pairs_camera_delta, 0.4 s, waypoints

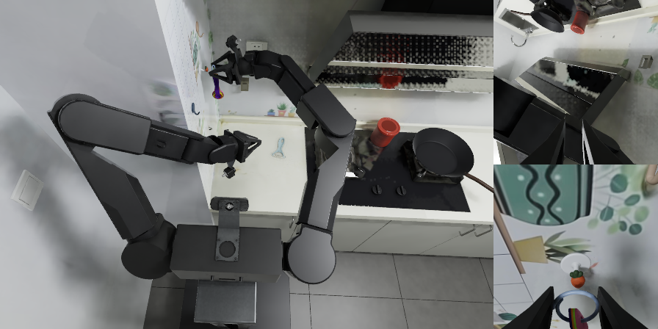R -107 -311 956, -97 2 25, 12 -85 51, 39. L 30 -70 904, 79 -19 58, -60 -46 66, 15. Camera 1271, 1 -51 -86

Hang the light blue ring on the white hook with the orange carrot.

R: position x=-22 y=-4 z=+2 rotation rx=+0.8 ry=-0.5 rz=+0.3 grip=-4 | L: position x=+2 y=+0 z=-3 rotation rx=+0.2 ry=-0.3 rz=-0.5 grip=+1
